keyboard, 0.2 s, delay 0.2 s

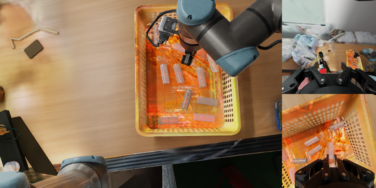R 31 854 259, 1 100 0, 35 -1 94, 22. L -505 199 -36, -3 88 47, 99 -4 14, 88. Camera 906, -15 98 15, 99 15 0

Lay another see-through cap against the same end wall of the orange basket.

R> d8 w8 i1 e11 l1 x22
